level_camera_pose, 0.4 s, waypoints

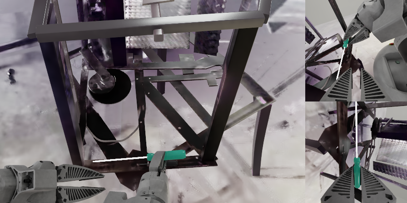R 21 814 382, 16 50 85, -11 -85 52, 18. L -131 828 326, 77 59 26, 10 28 -95, 23. Camera 1448, 0 83 56, 100 0 0
R505704346516550585489415552018 L467707331577559526510528405023

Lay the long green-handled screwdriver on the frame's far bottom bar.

R507699371504555583509417555003 L449702328572564525507529405040
